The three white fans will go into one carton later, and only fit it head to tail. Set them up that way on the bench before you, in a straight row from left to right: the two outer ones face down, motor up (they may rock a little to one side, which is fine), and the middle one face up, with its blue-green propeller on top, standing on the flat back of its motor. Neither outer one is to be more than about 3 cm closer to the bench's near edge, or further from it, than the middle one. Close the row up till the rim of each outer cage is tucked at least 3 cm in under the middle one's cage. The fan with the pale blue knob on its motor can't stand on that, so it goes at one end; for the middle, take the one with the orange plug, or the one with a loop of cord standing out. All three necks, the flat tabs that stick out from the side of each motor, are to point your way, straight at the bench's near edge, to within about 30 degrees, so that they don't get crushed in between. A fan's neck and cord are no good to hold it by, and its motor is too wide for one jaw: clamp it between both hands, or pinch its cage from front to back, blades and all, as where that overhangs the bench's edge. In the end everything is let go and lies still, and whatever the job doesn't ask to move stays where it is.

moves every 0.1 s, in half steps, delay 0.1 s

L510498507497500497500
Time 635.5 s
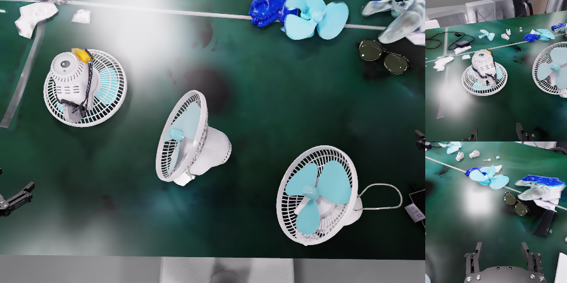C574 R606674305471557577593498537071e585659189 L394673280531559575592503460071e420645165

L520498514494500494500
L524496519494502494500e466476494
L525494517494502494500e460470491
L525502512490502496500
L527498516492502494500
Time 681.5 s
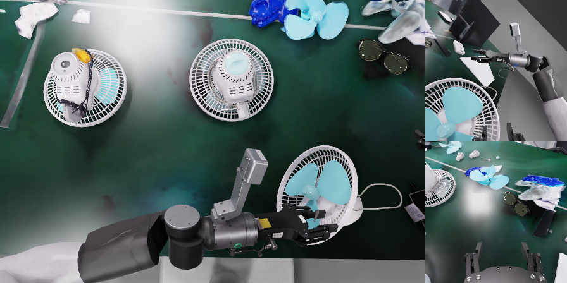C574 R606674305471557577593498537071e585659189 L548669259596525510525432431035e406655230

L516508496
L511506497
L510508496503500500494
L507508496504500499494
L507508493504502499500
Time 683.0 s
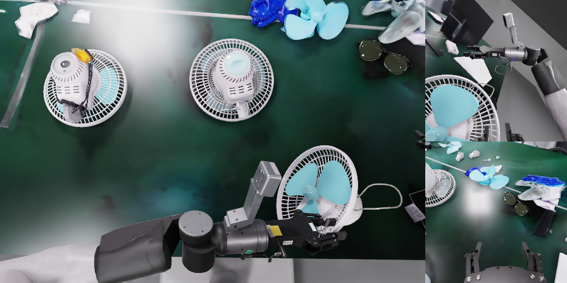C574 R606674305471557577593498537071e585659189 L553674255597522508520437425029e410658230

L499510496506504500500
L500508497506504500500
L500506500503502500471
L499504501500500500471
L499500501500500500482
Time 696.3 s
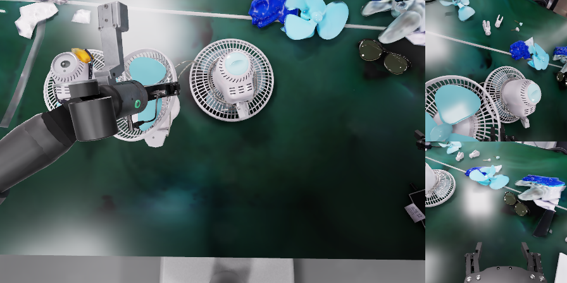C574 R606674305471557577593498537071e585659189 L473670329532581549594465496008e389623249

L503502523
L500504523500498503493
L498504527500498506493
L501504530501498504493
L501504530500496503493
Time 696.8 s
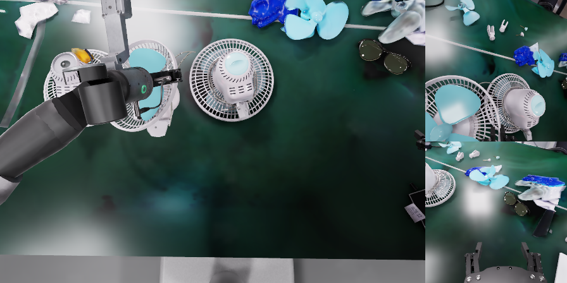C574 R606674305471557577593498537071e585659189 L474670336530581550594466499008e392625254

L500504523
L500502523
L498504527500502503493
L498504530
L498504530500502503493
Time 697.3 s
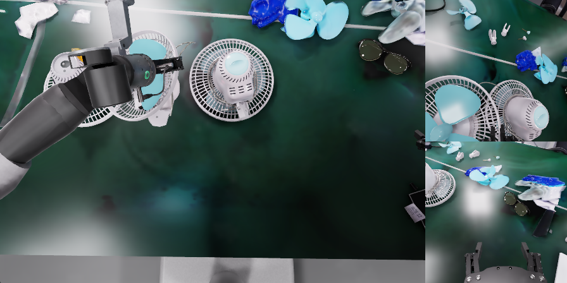C574 R606674305471557577593498537071e585659189 L474670342529582550594467500008e396625257

L498502518
L497504520501502504493
L497506525
L497504525
L498506524499502504493
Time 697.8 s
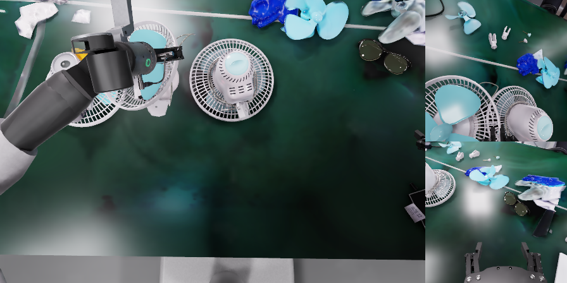C574 R606674305471557577593498537071e585659189 L473671348528582550595468499008e398625260

L496508524
L497512520500500506493
L497516514500500506493
L508518506500500508493
L514520503497500511493
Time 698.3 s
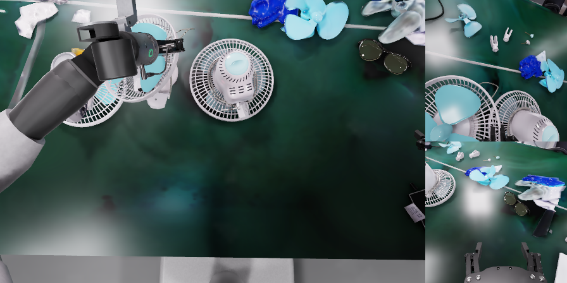C574 R606674305471557577593498537071e585659189 L474673353525583550596471499008e402625264

L521522499496502513493
L523524497496502513493
L523524497496502513493
L513518496497502508493
L511518497497500508494
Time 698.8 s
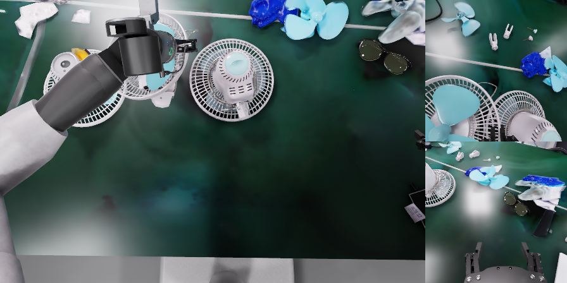C574 R606674305471557577593498537071e585659189 L479675353518586548598479499007e409625268

L511518497497500508494
L514520497497502508494e520488517
L513520499497502508494e517484517
L509518497497502508494
L507516496497500508494
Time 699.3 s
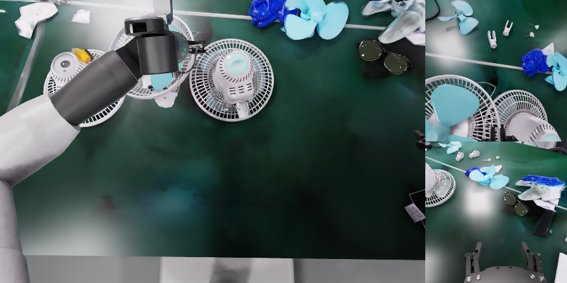C574 R606674305471557577593498537071e585659189 L482678354514587547599485499007e413623271

L507516496497500508494
L509518497497500508494
L509516497499502507494
L506516497497502506494e508484511
L504514496497500506494e508480511
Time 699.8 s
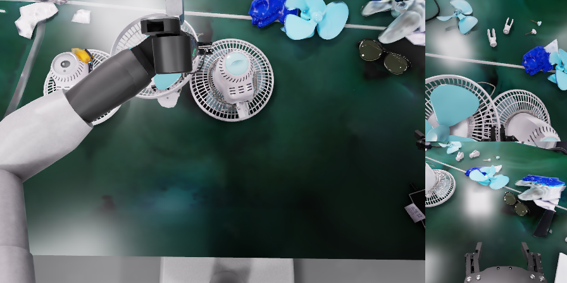C574 R606674305471557577593498537071e585659189 L485679354510588546599489499007e417623274

L501514499499500507494
L503512497499502507494
L503512497499502507494
L503514497499500507494
L503514497499500507494
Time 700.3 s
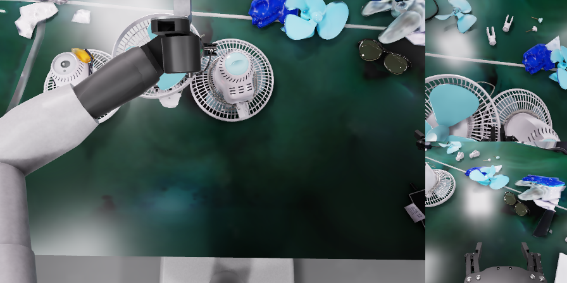C574 R606674305471557577593498537071e585659189 L486681354506589546600493500007e419620276

L503514497499500507494e513484510
L503514497497502508494e514482511
L501512499498502510494
L501512499499500507494
L499510499
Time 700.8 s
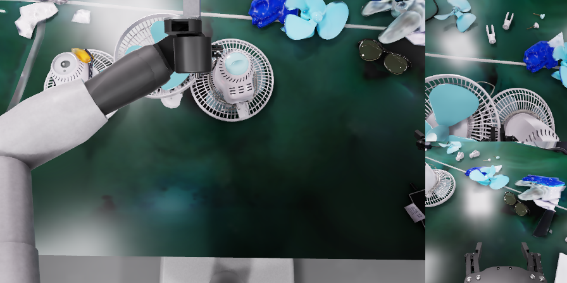C574 R606674305471557577593498537071e585659189 L487682354503589545600497500007e422618277

L497508497
L497508497
L497508497
L497508497
L497508497
L497506497
L497506497
L496506499
L496504499
L496504499
L496504499
L494498500500500508494
L496492501500498514494
L501490501503492511494
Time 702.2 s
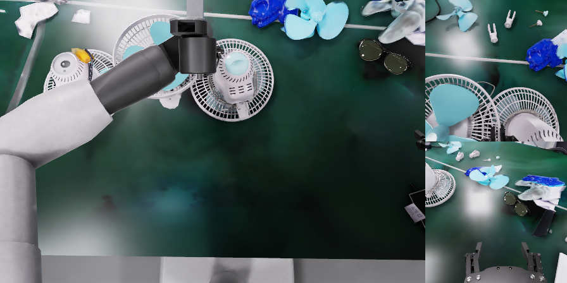C574 R606674305471557577593498537071e585659189 L486683354496590544600504500007e424618278

L506488500503488506494
L506490497501486501494e520484509
L506492497500484500494e517484509
L507494501503496494494
L513498504503506489494
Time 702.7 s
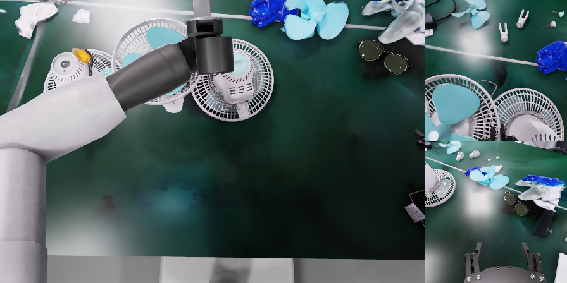C574 R606674305471557577593498537071e585659189 L487682353490589544599506511007e428616280

L508498503503506489494
L504496501501502493494
L503496500
L504496501
L504496501
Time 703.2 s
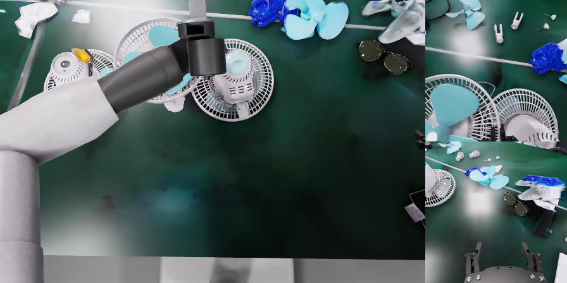C574 R606674305471557577593498537071e585659189 L488682353496589545600500508007e426617279

L504496501
L504496501
L503496500
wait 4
L500500500500500500514
L500500500500500500514
L500500500500500500511
hold
hold
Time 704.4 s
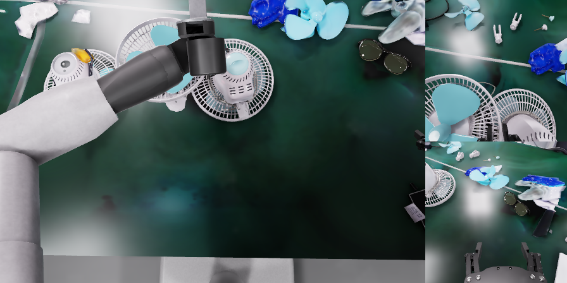C574 R606674305471557577593498537071e585659189 L488682353497589545600500508019e425616279

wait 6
L500480500
L500460500
L494444500503504500500
L487442498506506500500
L476460496507508499512
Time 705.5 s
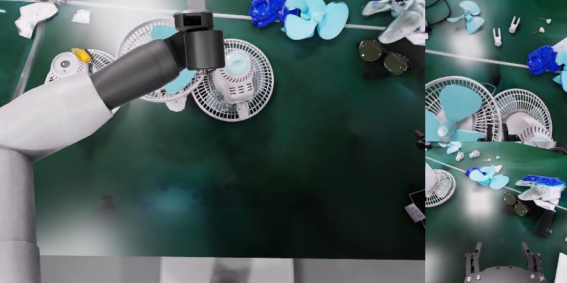C574 R606674305471557577593498537071e585659189 L487674352497589546600500506019e422614279

L475478494510510499512
L472490491510510499508
L473494487508510500500e452484483
L470496487508510500500e454480481
L472492491508510500500
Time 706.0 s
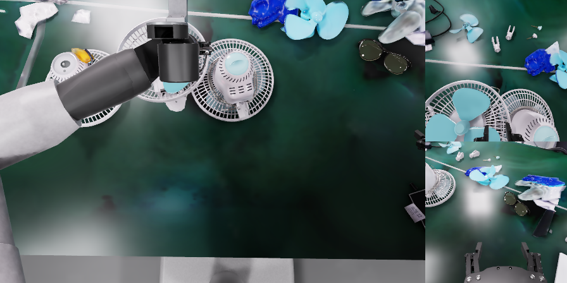C574 R606674305471557577593498537071e585659189 L481670350503585553600499497030e411611275

L472492491508508500508
L472492491508508500508
L472494488508510500505
L470496487508510500500
L470498487507510499500
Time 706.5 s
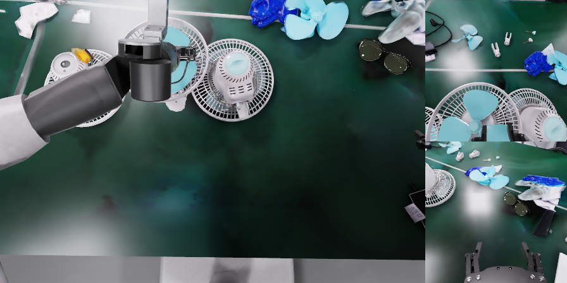C574 R606674305471557577593498537071e585659189 L474668348507580560599499489037e402609269

L470498487507510499500
L477498491506506500500
L479500490506506500508
L479498490507508499508
L469500488506508500506
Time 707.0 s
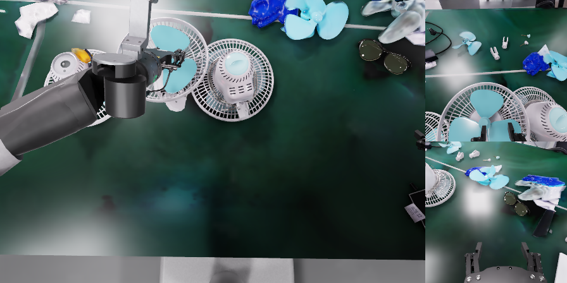C574 R606674305471557577593498537071e585659189 L469667346512576564598499482042e394609263

L469500488506508500500
L469498488508510500500
L470500487508510500500
L479502490503506500500
L477502491500504500500
